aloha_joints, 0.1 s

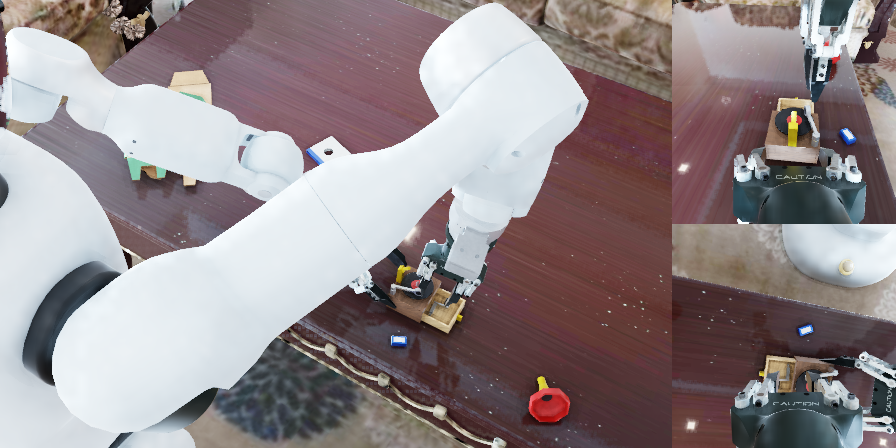R joints 58 64 -140 88 -35 31 8, 468 -260 70, 0 18 -98, -19 96 18, 38. L joints -4 -73 71 -70 -55 12 20, 487 -192 15, 10 -76 -64, -99 -13 0, 69. Camera -165 -493 1064, 52 34 -78, 54 -84 0
[-0.073, -1.273, 1.235, -1.215, -0.963, 0.210, 0.347, 0.69, 1.010, 1.113, -2.442, 1.542, -0.614, 0.540, 0.134, 0.38]

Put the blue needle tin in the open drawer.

[-0.073, -1.273, 1.235, -1.215, -0.963, 0.210, 0.347, 0.27, 1.039, 1.192, -2.441, 1.600, -0.650, 0.571, 0.091, 0.38]
